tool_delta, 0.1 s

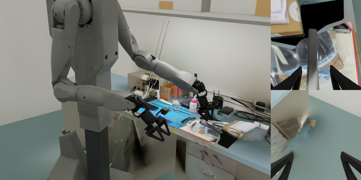R 141 653 1147, 67 62 -41, -43 -13 -89, 89. L 482 791 1623, 30 88 -37, -77 0 -63, 52. Base. Camera 879, 0 34 94, 100 0 0

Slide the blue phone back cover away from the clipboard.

R500500500500500500499 L486501472502502500507
